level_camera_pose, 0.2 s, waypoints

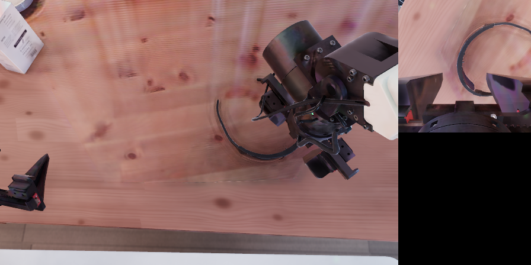R 144 525 174, 3 100 9, -58 -6 81, 60. L -273 531 146, 27 50 82, -96 20 20, 88. Camera 624, 0 94 33, 100 0 0
R536631294503600509442494581060 L432633287527550582404520520088

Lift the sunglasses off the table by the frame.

R535633293500600500448500586060
